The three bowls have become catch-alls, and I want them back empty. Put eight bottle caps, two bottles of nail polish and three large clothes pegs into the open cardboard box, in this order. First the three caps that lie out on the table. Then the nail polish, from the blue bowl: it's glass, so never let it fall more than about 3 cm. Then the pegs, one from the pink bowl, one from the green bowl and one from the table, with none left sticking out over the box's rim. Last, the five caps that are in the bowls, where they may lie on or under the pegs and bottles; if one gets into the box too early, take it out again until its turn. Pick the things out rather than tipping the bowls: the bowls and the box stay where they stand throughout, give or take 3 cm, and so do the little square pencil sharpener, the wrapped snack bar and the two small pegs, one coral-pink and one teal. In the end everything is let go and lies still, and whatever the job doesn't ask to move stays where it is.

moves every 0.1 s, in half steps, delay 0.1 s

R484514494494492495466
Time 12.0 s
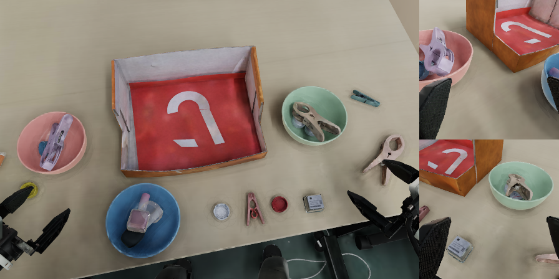C566 R565636294443537574579499561082e576624218 L434641288550523584587488452082e435630210

R467528489491484489466
R444546478482468478478
R430556473475456469500
R427560470471450467500
R429562469471452467500
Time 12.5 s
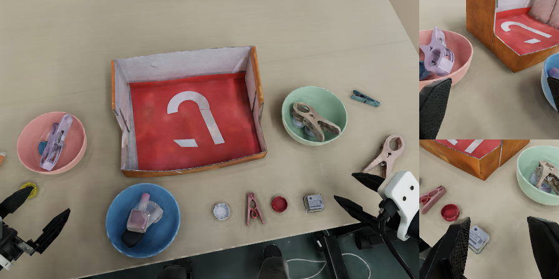C566 R556644291436551558566497575048e578622219 L434641288550523584587488452082e435630210

R439554472475460473500
R448548475478466478500
R462538480485478486500
R471530485489486491500
R485516490495494493500
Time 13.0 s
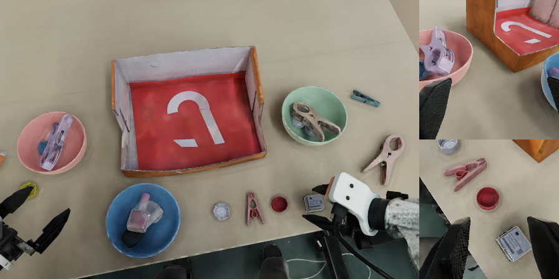C566 R544654286434569530543502590048e581618227 L434641288550523584587488452082e435630210

R494506497
hold
hold
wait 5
R487514505498500498500
R475528511498500496500
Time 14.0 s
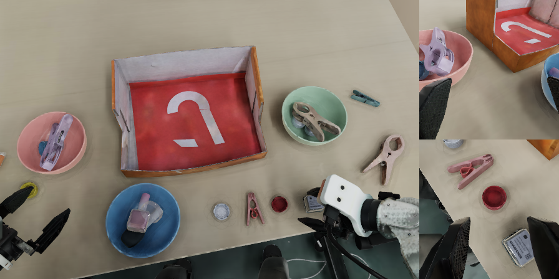C566 R543655285436571528542502591048e581619228 L434641288550523584587488452082e435630210

R467540513497500494500
R465548510495500493500
R469544507494500495500
R473542505494500497500
R484532502
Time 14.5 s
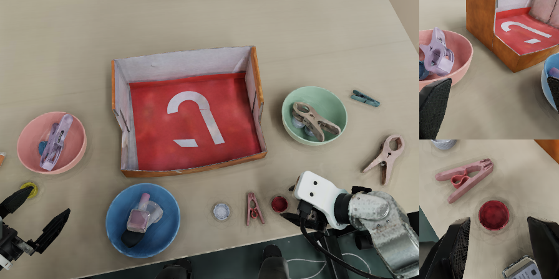C566 R536662289438574527541500591048e579622234 L434641288550523584587488452082e435630210

R486524503
R492514499
R496508500
R498502500500502500460
R498502500500502502460
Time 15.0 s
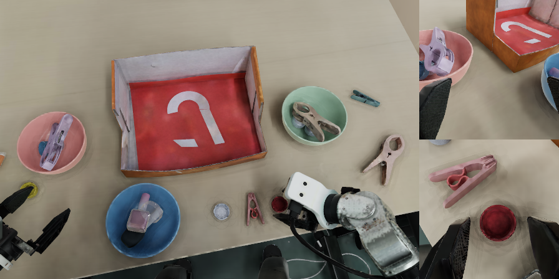C566 R534666289439575526541501591041e578624236 L434641288550523584587488452082e435630210

R498502500500500502466
R496500500500500502472
R500500500500500500472
R500502500500500500472
hold
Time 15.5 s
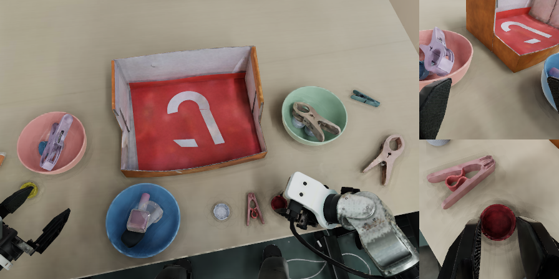C566 R534666289439575527541501591029e578625235 L434641288550523584587488452082e435630210

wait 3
R498486500503498510490
R498472500508496519490
R498438502514498536490
R493408505521500546490
R486390515520512542490
R480386522515522534490
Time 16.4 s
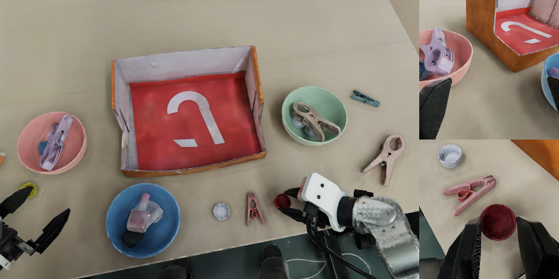C566 R534657289427560532542502591029e578625231 L434641288550523584587488452082e435630210

R458412538506532519490
R445446549499538508490
R433478569492548499490
R432504579483554492490
R437522586474558483490
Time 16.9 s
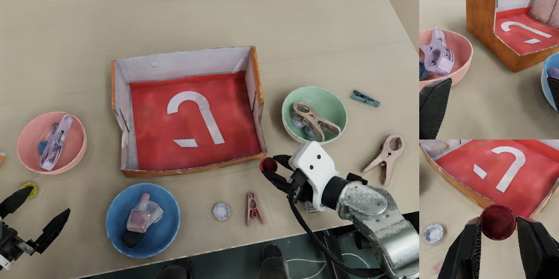C566 R522640306437549560570503572029e570629244 L434641288550523584587488452082e435630210

R447536587464560474490
R467564569453556465490
R473580551445548464490
R482582522445536470490
R489574507448530477490
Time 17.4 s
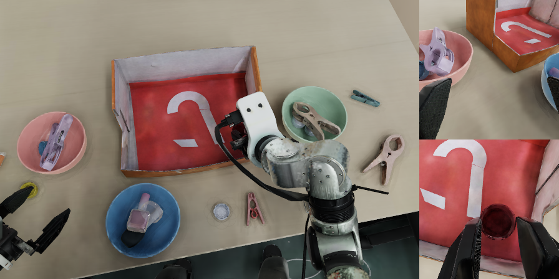C566 R514649322473574562592502539029e548631267 L434641288550523584587488452082e435630210

R498562498463518484490
R494550497477510492490
R496532504492504495490e519490506
R495520508e526490505
R487506505
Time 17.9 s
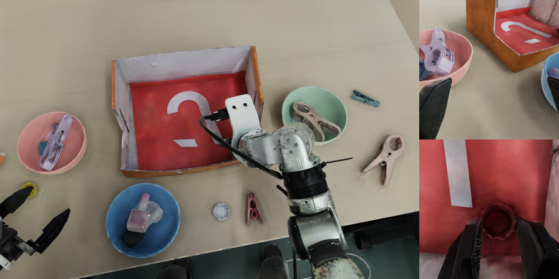C566 R516662322489588546597499525029e542628270 L434641288550523584587488452082e435630210

R476498498502494504490
R484494498502494504514
R486494499502494504512
R486494499502494504510
R488488503
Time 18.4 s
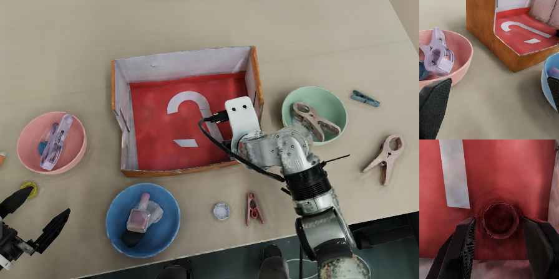C566 R515664321489588546597499526039e544628271 L434641288550523584587488452082e435630210

R492488503
R494490503
R496494502
hold
hold
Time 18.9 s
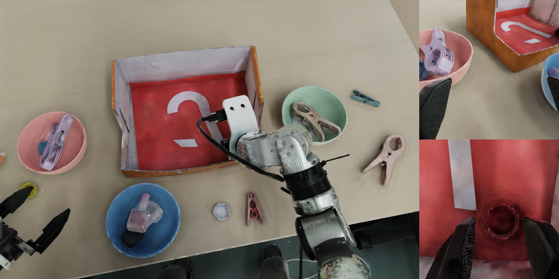C566 R513663321487588547596500527039e545627271 L434641288550523584587488452082e435630210

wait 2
R500484502508494503500
R500466502516486504500
R499438492525470511500
R496424481531456515500
R496428445530444519509e598482470
R493440415526440521509e610482451
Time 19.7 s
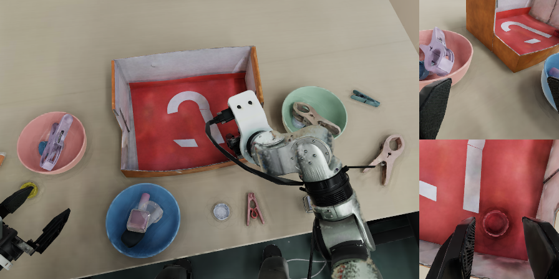C566 R514652321472578556590500544041e553626268 L434641288550523584587488452082e435630210

R486466380518436520505
R479478367512434521500
R491486372509446511500
R500488385510458503500
R498504403503474494500
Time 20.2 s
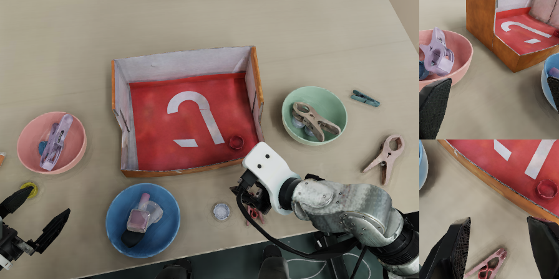C566 R513647291439568540558504581048e573623254 L434641288550523584587488452082e435630210

R506522422497488486500e521486470
R506536456492500483500e507490495
R507548473488506483500
R503538492489508489500
R506530497491508491500
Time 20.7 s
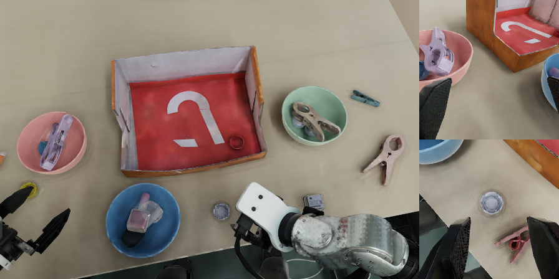C566 R513651281444574536554499584048e576622250 L434641288550523584587488452082e435630210

R508520499493506493500
R508514499494504497500
R506510501
R508508505
R507506507500506498500
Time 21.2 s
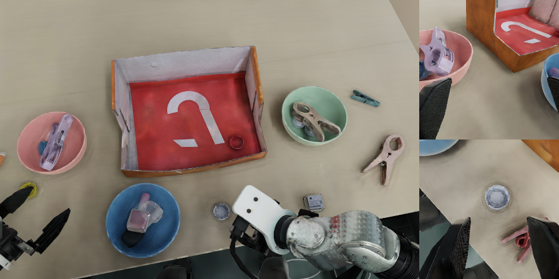C566 R513654280446577534554501584048e575623251 L434641288550523584587488452082e435630210

R507506507500506498500
R508504505
R506504503
hold
hold
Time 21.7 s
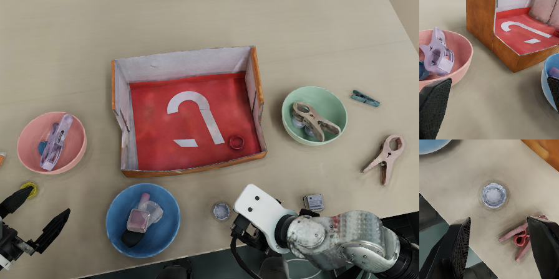C566 R514654281447577535556501583048e575623251 L434641288550523584587488452082e435630210

hold
hold
R487514507
R477530512
R468542517
R470548519
